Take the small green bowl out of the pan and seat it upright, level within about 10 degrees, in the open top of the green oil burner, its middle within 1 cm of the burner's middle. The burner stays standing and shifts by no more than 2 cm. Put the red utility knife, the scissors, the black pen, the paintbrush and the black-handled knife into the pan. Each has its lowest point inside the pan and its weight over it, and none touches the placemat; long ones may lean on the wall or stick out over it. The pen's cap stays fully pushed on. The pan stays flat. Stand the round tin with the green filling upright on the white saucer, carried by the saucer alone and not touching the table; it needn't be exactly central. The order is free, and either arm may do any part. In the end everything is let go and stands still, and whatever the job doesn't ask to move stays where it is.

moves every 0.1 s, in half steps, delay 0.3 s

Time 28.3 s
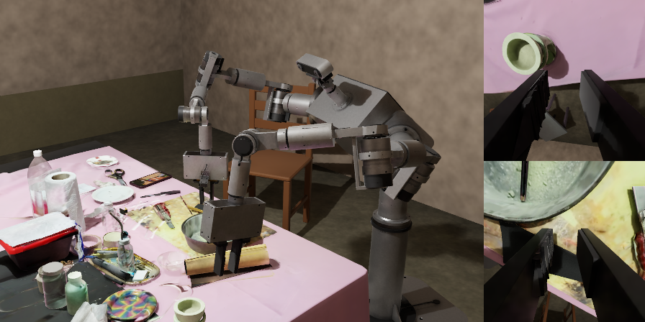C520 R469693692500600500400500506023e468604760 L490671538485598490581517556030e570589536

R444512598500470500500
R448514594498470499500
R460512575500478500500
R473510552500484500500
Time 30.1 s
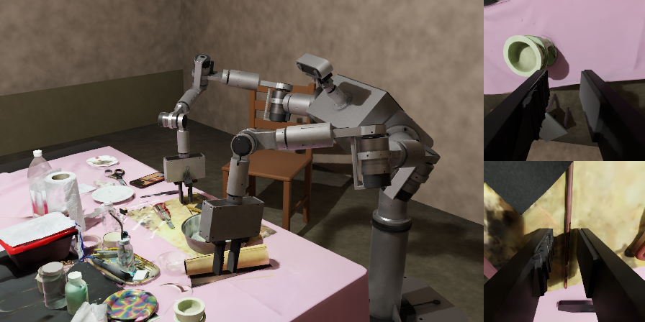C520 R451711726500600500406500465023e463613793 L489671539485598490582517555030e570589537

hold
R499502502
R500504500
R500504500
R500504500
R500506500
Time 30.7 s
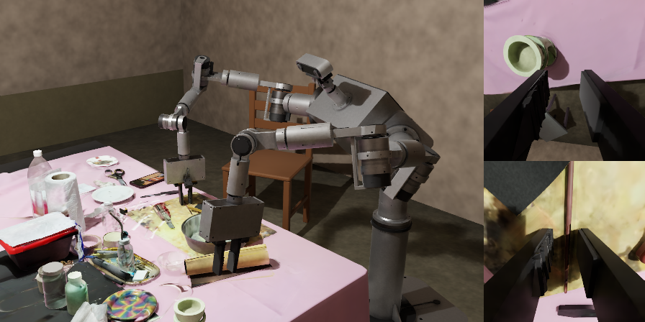C520 R451712727500600500406500465023e463614792 L489671539485598490582517555030e570589537

R500506500
R500504500
R500500500
hold
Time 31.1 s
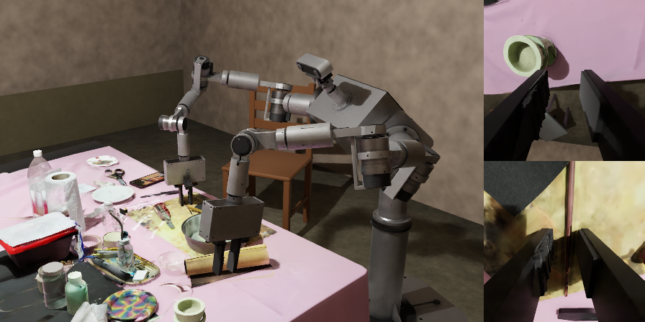C520 R451713726500600500406500465023e463614792 L489671539485598490582517555030e570589537

R500498500
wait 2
R500500500500500500495
R500500500500500500495
R500498500500500500493
R500500500500500500493
R500500500500500500494
R500500500500500500494
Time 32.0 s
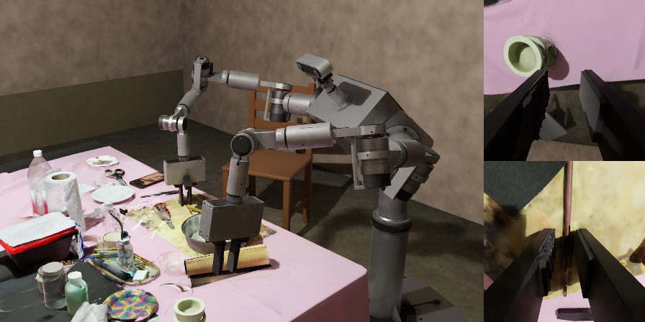C520 R451713727500600500406500465015e463614792 L489671539485598490582518555030e570589537

R500500500500500500495
R500500500500500500495
hold
hold
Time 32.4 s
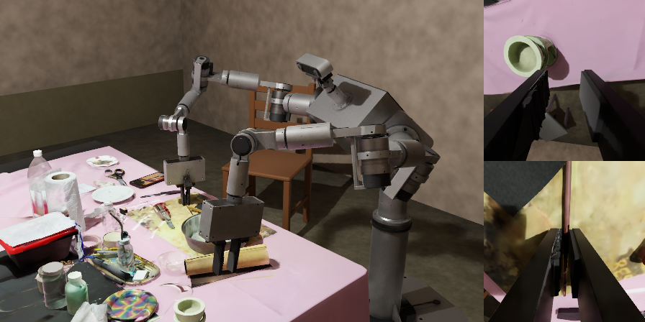C520 R450713727500600500406500465004e463614792 L489671539485598490582518555030e570589537

hold
hold
R500500500500500500506
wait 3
R483494494
R464488488
R474472490
R488458491
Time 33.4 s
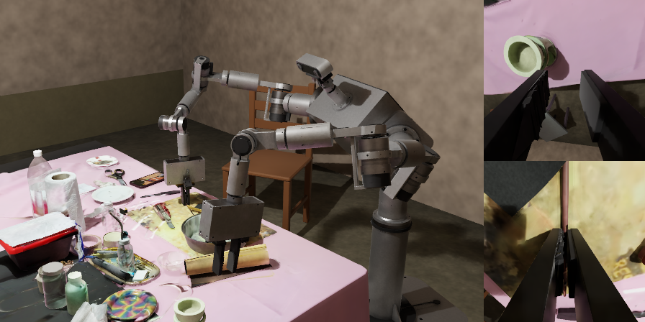C520 R448712726500600500406500465004e463614792 L489671539485598490582518555030e570589537

R502440479500506500500
R512426468500510500500
R529442436499518502500
R546460408499528502500
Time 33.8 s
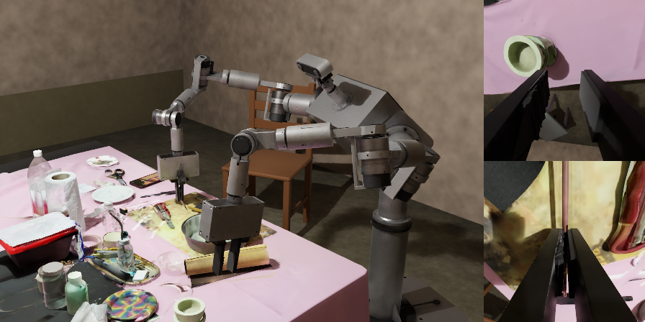C520 R446702723501600501405501468004e463611787 L489671539485598490582518555030e570589537

R557474396500528500500
R558484389500530500500
R561492386500532500500
R561496386500532500500
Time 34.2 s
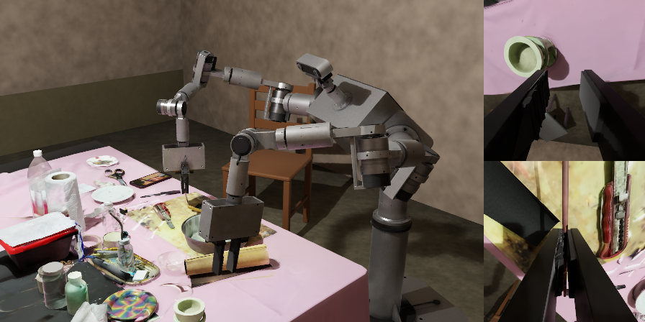C520 R454693706500600500401500486004e465607775 L489671539485598490582518555030e569589537

R562500389500532500500
R563502387500532500500
R561506391502532501500
R561508393502530501500
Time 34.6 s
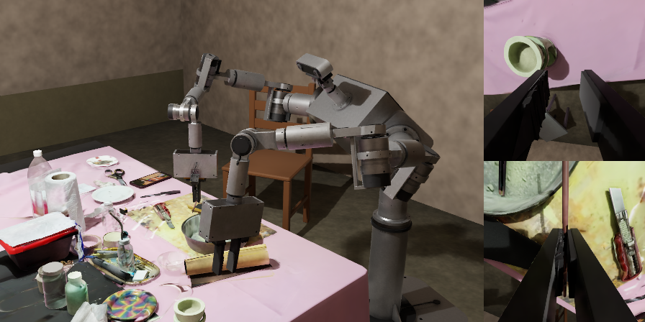C520 R467692682499600499401500514004e470607752 L489671539485598490582518555030e569589537

R548512420500522500500
R535514443500516500500
R517508472500508500500
R505504493
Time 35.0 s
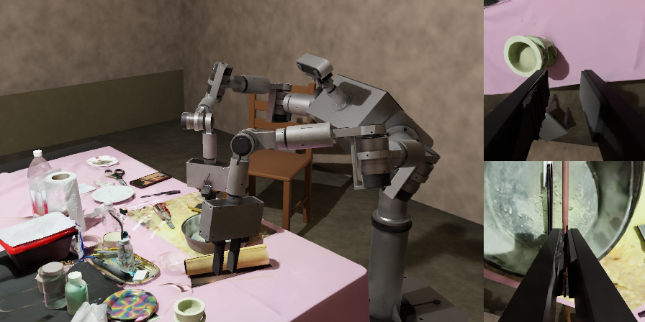C520 R480693660500600500406500534004e480611732 L490671539485598490581518555030e570589537

hold
hold
hold
R500522504
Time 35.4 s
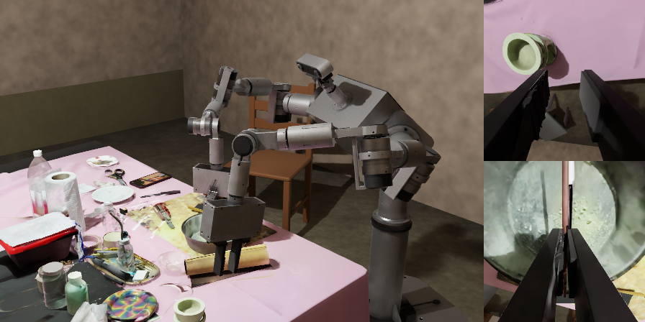C520 R482695656500600499407500538004e484614726 L490671538485598490581518556030e570589536

R499544508
R499554508
R500556504
R501542503
R501528503
R500514500
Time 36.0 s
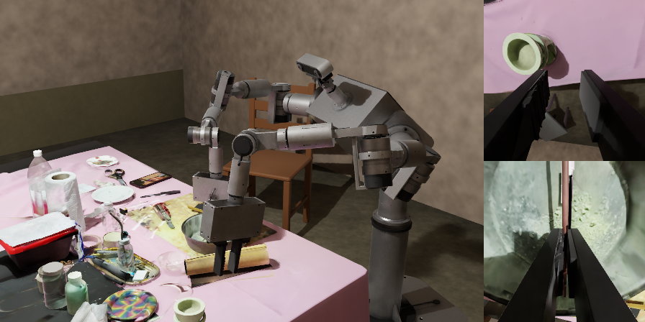C520 R482705657500600499407500538004e482617727 L490671538485598490581518556030e570589536

hold
hold
hold
R500500500502500501534
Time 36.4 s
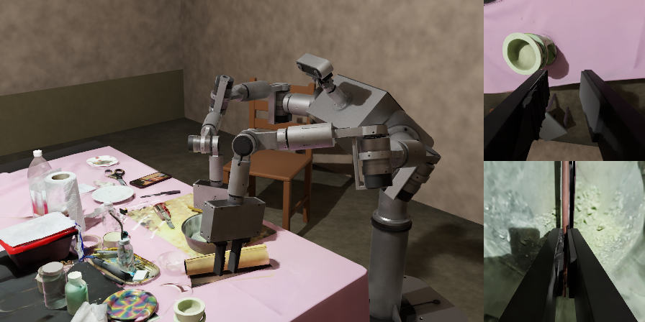C520 R482708657500600500407500538004e482620726 L490671538485598490581518556030e570589536

R500498500502500501534
R500478500500500500512
R499458504
R490438515500504500500
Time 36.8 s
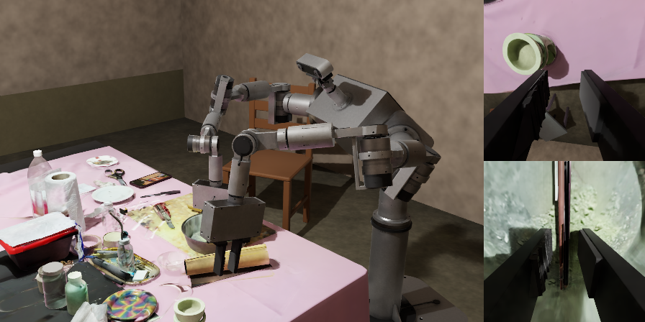C520 R481708657499600500408499538038e482619727 L490671538485598490581518556030e570589536

R482428529500510500500
R463446563499518502500
R447466591499524502500
R437478606500528500500
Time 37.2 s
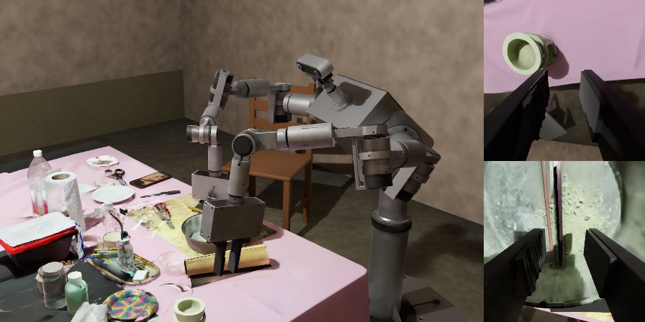C520 R479696663500600500410500543038e478613735 L490671538485598490581518556030e570589536

R435486612500530500500
R436492614502530501500
R435492612500530500500
R437496613500530500500
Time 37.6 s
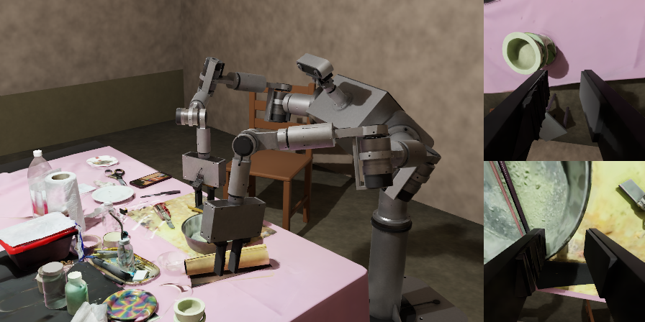C520 R466692686499600500421499561038e469607755 L490671538485598490581518556030e570589536

R434500614500530500500
R437504613500530500500
R437506613500532500500
R437510613502530501500
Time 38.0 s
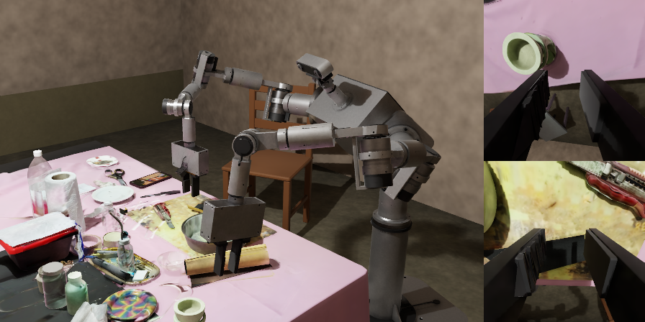C520 R455691707500600500434500575038e464606776 L490671538485598490581518556030e570589536

R439512611502530501500
R440516610500530500500
R441518606500528500500
R455516583500522500500
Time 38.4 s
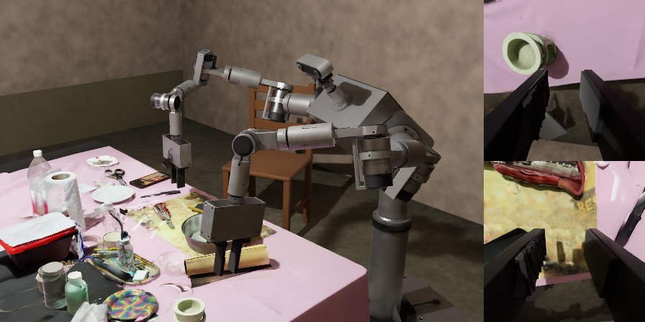C520 R442694731499600500453499588038e465609796 L490671538485598490581518556030e570589536

R468512559500516500500
R484506530500508500500
R495500509
hold
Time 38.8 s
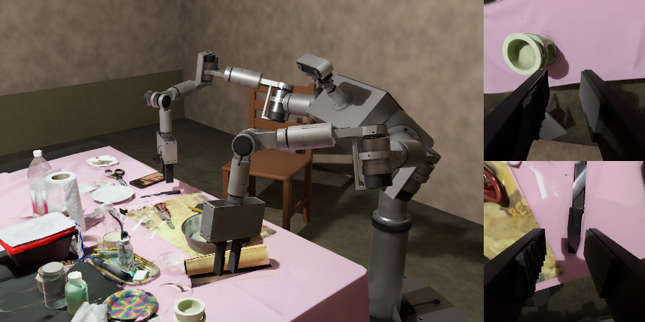C520 R432698750500600501469499595038e467612809 L490671538485598490581518555030e570589537

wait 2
R496524499502502501500
R493546497500504500500
R496558500
R499564502
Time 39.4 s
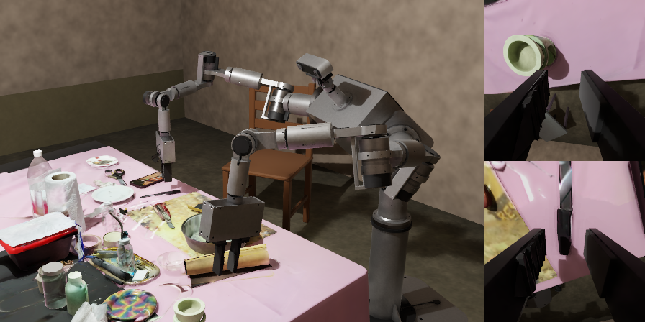C520 R431701750499600500470500596038e467614810 L490671539485598490581518555030e570589537

R501548503
R501530503
R499514502
hold
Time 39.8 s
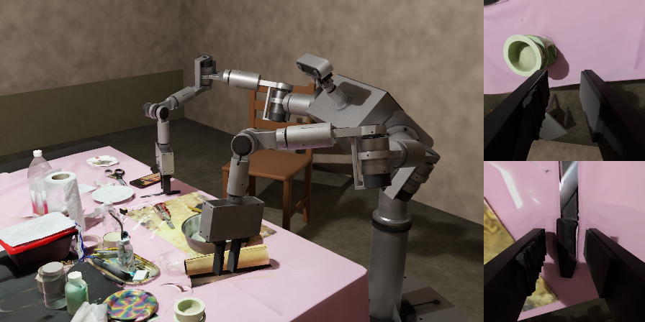C520 R430712751500600500471500596038e466617808 L490671539485598490581518555030e570589537

hold
hold
R502500501503502499471
R500500500500502500471
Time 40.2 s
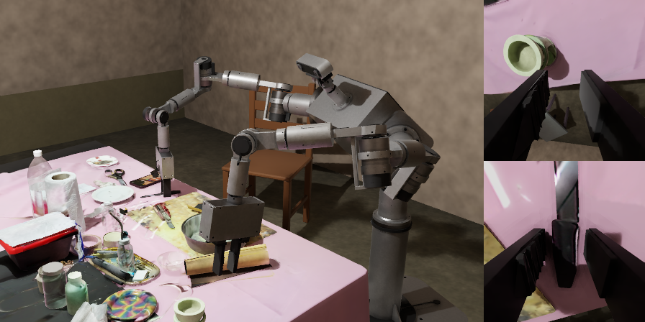C520 R430713751500600500471500596038e466618808 L490671539485598490581518555030e570589537

R500500500500500500488
R501500503500500500488
R498498499500500500488
hold
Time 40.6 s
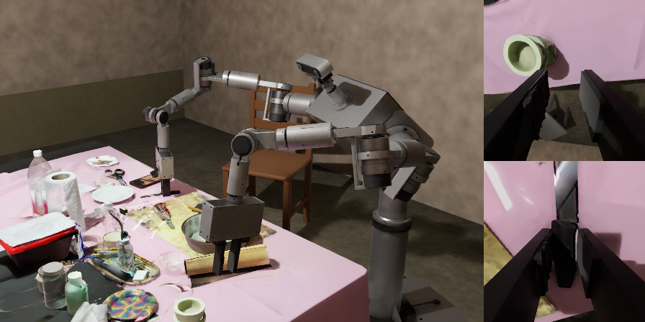C520 R430713750500600500472500596022e466617808 L490671539485598490581518555030e570589537

hold
hold
hold
R503478499
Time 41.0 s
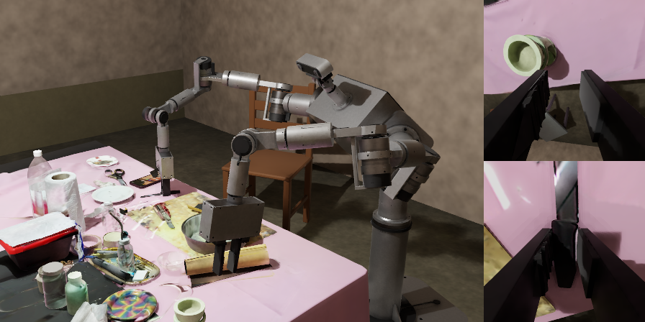C520 R430713751500600501472499596022e466617808 L490671539485598490581518555030e570589537

R503454499
R515436484496494500490
R528426472494490500490
R558440450492480499490
R584458427489472496490
R597470422488468493490
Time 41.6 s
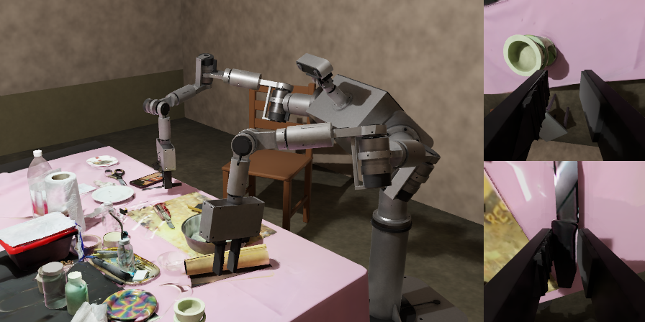C520 R436699746501600498466502594022e467614808 L490671539485598490581518555030e570589537

R598476420485466494490
R599484421488466493490
R601488421490466492490
R602494419489466489490
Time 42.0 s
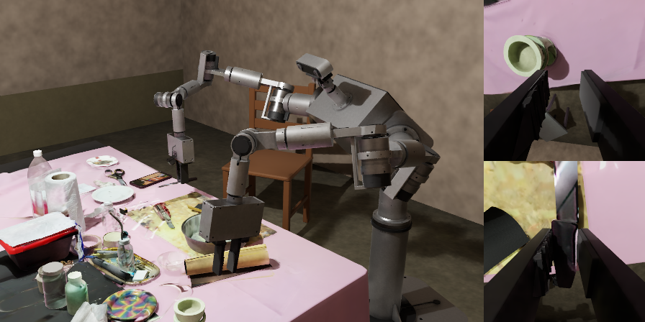C520 R456693729507599489445513582022e466611805 L489671539485598490582518555030e570589537

R602498419489466489490
R600502423491468490490
R600504425493468491490
R576508442495474492490
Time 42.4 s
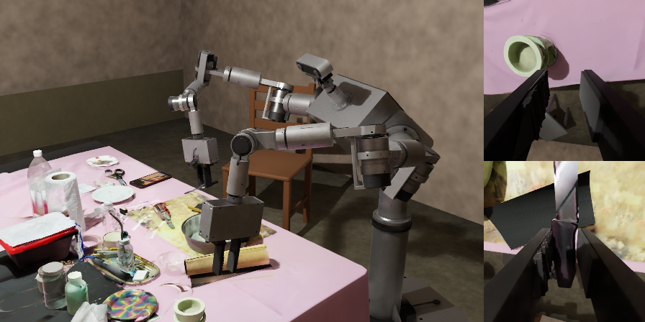C520 R476691714516597484429523567022e464611795 L489671539485598490582518555030e570589537

R555508457497482492490
R528504479500492496490
R506502496
hold
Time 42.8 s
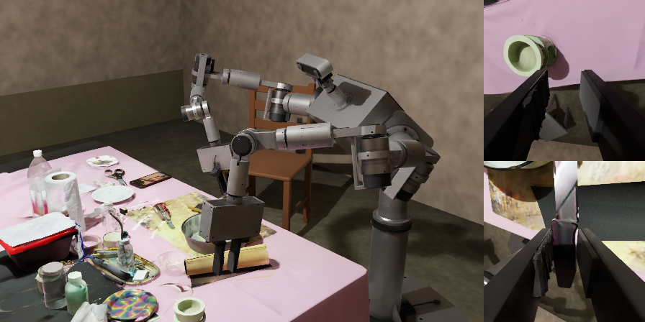C520 R493693700526595484419531550022e462611782 L490671539485598490581518555030e570589537

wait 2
B505501504
B510502508
B515503511
B517504512
B518505513
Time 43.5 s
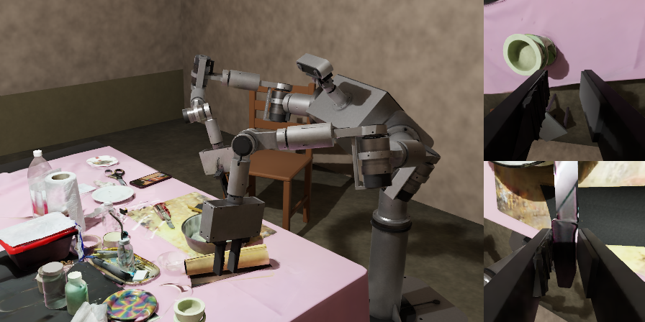C520 R493693698526595484418531549022e460612778 L490671537485598490581518556030e570589535

B518505514
B518505513
B518505514
B518505514
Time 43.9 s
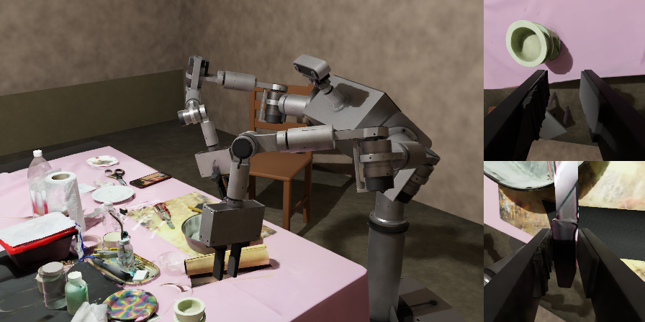C520 R490693692527595485417531547022e456612773 L490671532486598490580518557030e570589532

B518505514
B518505514
B518505513
B518505513
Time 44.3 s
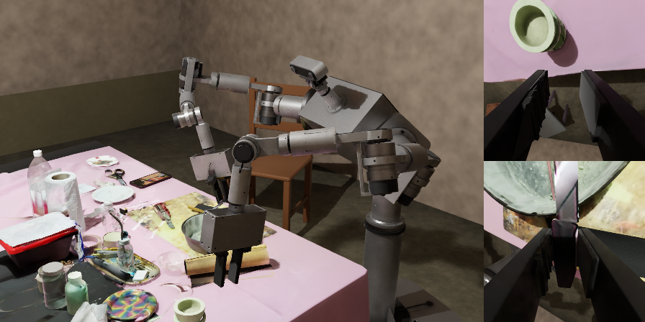C520 R487693686527595485416531545022e451612765 L491671525486598490578518560030e571589527

B518505513
B518505514
B518504514
B518504513
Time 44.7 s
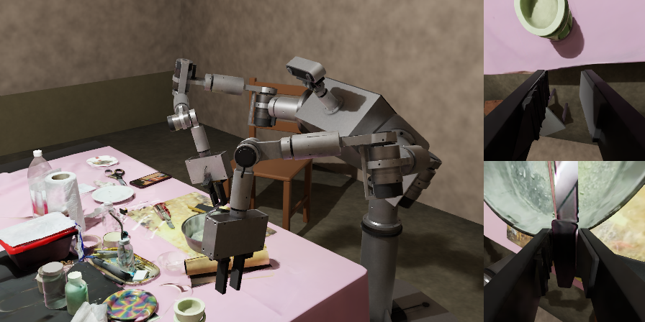C520 R483693678528595486415531543022e445612756 L492671517486598489577518562030e572589522

B518504513
B518505513
B518505513
B518505514
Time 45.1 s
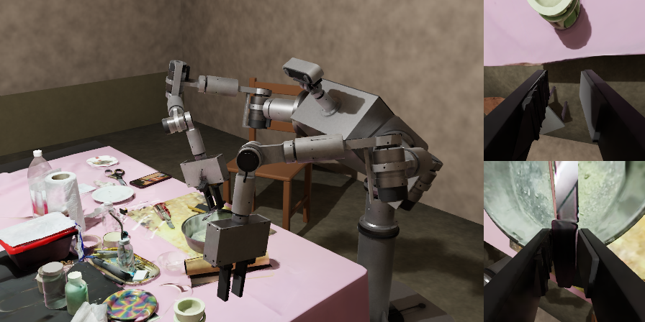C520 R480693672528595487414531541022e440612749 L493671512487598489575518564030e573589518

B518505514
B513504510
B508502506
hold
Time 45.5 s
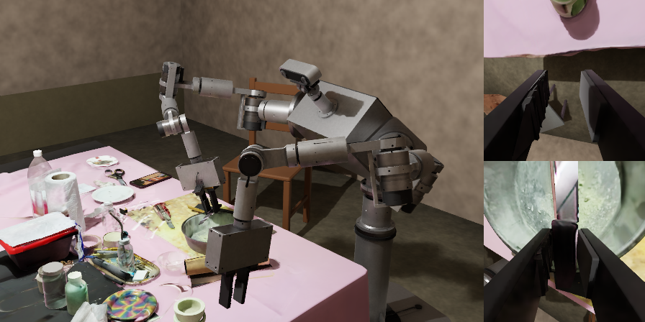C520 R478693665528595487413531538022e436612742 L494671505487598488574518565030e574589514

hold
hold
hold
hold
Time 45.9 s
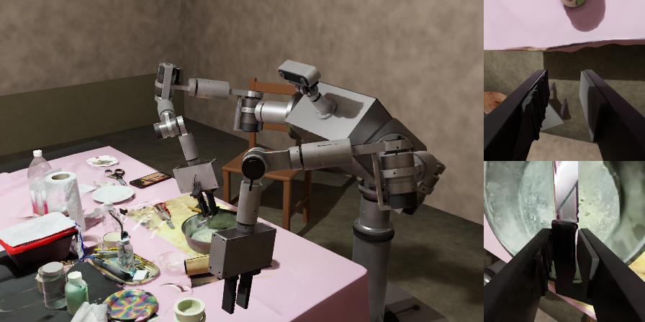C520 R477693661528595488412531537022e434613737 L496671502487598488573518566030e575589512

R508524498497498501490
R516548495
R513560501
R506566501
R502550501
R502532501
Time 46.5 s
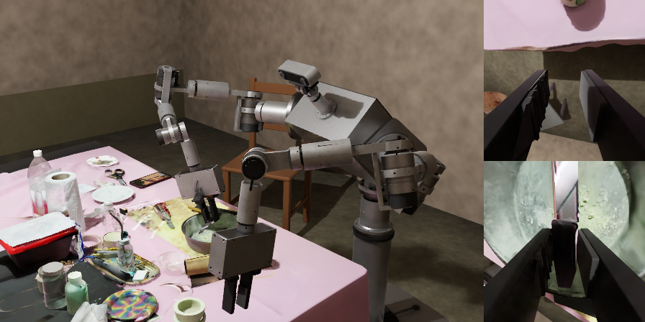C520 R479701661528595486412531536022e433615736 L496671502487598488573518566030e575589512

R502514501
hold
hold
hold
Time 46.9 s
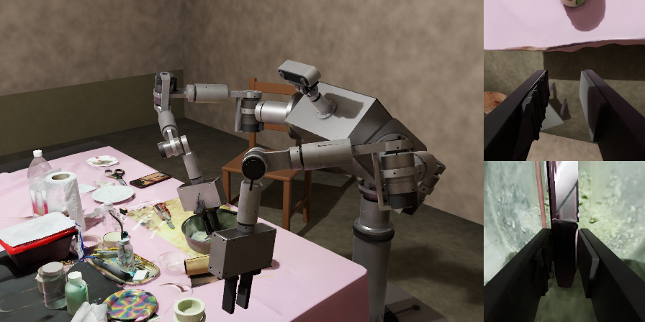C520 R479709661528595487412531536022e433618734 L496671502487598488573518566030e575589512

R500500500500500500533
R500498500500500500533
R498476499500500500512
R498456499
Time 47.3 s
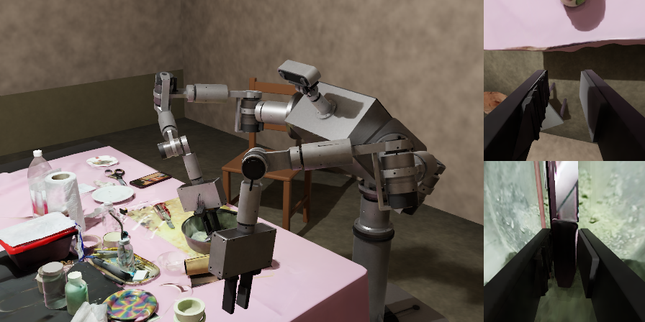C520 R479709661528595487412531536049e433618734 L496671502487598488573518566030e575589512

R485432506500506500500
R472414514501512503500
R439434530500526504500
R413462547500538504500
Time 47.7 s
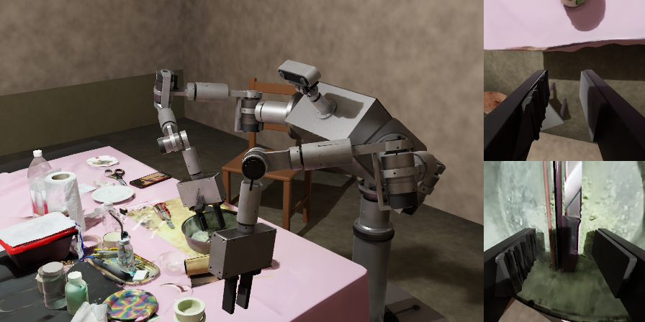C520 R477698662528595487413530539055e433614740 L496671502487598488573518567030e576589512

R398482562504546505500
R394494569504552505500
R395498576504554505500
R397498580504552505500
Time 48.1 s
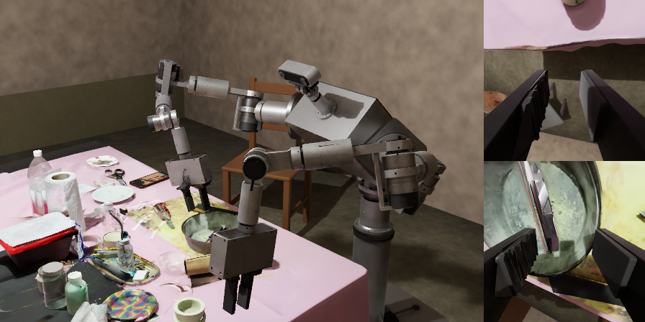C520 R462690671521596483425527560055e434611753 L496671502487598488572518567030e576589511

R400498583504552505500
R403498585505552503500
R407498590506552501500
R411498592506554501500
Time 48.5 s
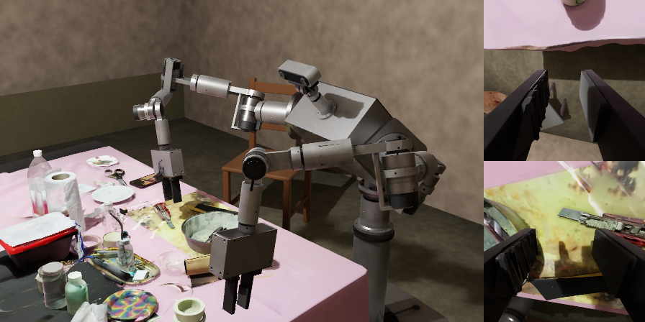C520 R437690691509598480458522588055e437615775 L496671502487598488573518567030e576589511

R415500597508554502500
R419502601506554501500
R422502605505554498500
R426502605505554498500
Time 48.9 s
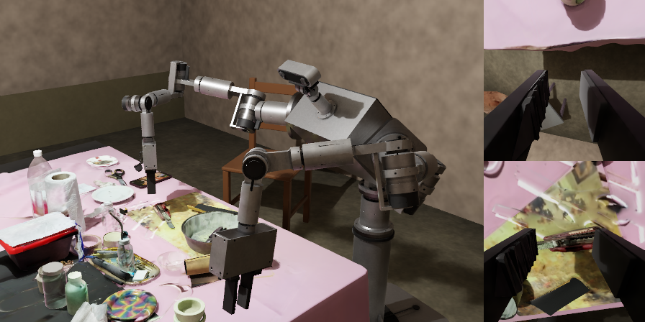C520 R419690709501599484492516598055e441620787 L496671502487598488573518567030e576589512

R432506608507554499500
R437508611506552497500
R440510613505552496500
R446512615504552498500
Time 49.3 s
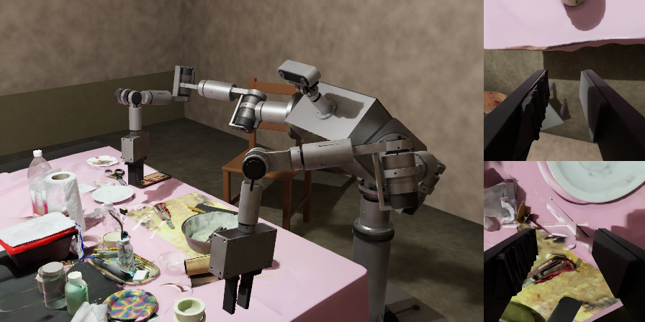C520 R403691733496599490533510594055e446627796 L496671502487598488573518567030e576588512

R451512615505552496500
R454514617505552496500
R460516620505550496500
R464516615503548495500
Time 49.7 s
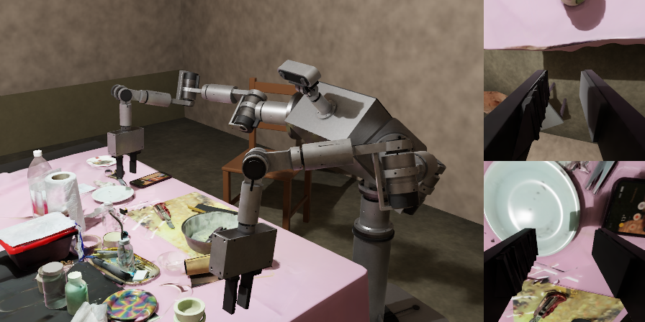C520 R389694762496600497571505570055e450633801 L496671502487598488573518567030e576588512

R474514591503538495500
R483510562500526496500
R491504532499512497500
R501502507
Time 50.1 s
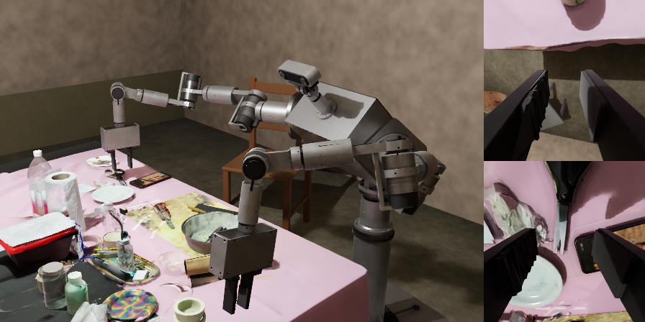C520 R382698784500600500590500544055e450634801 L496671502487598488573518567030e576588512

hold
hold
hold
R491522500
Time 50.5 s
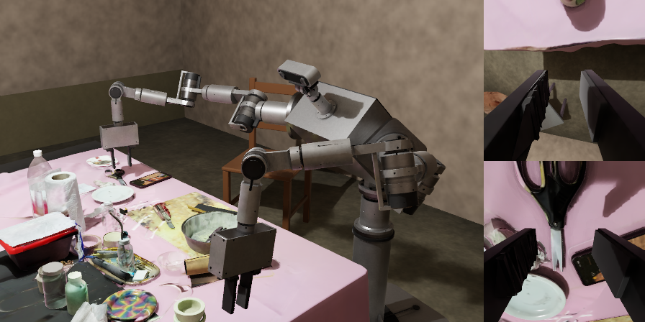C520 R382698787500600500591500541055e449632800 L496671502487598488573518566030e575588512

R480544498501500503500
R488556500
R494560503
R500546504
R506532506
R502514504
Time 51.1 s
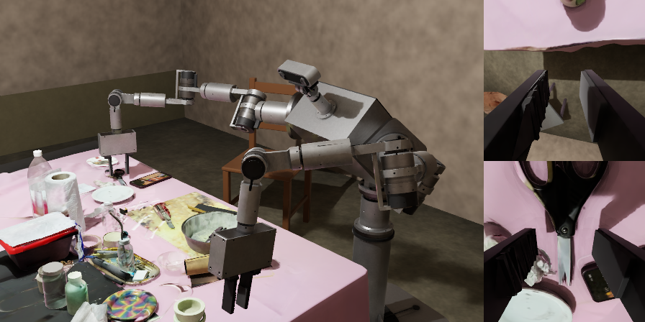C520 R378709786499600499591502541055e449630800 L496671502487598488573518566030e575589512

R502504501
hold
hold
hold
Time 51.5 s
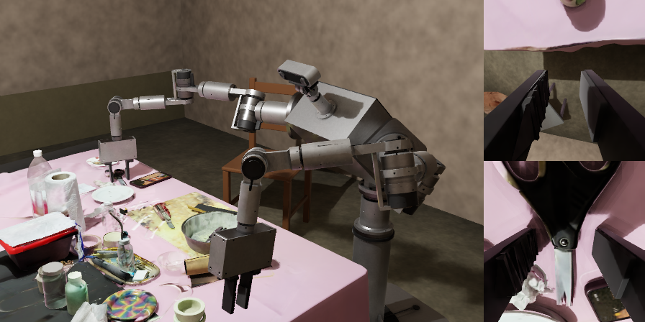C520 R378713786499600500591500541055e448629799 L496671502487598488573518566030e575589512

R502500501500500500468
R500500500500500500468
R500500500500500500489
R502500501500500500489
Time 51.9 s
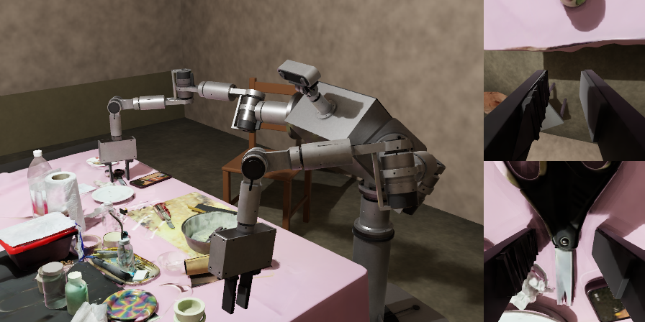C520 R378713786499600500591501541035e448629799 L496671502487598488573518566030e575589512

R500500500500500500489
hold
hold
hold
